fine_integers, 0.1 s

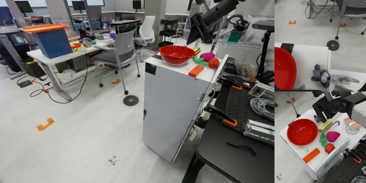R 563 -98 65, 73 12 -67, 14 -99 -2, 63. Camera 361 544 226, 52 -58 -63, -75 -67 -1
56260,-9815,6465,-27982,-1925,-12460,6326

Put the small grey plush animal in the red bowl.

58411,-9818,3498,-27885,-2053,-12592,6470
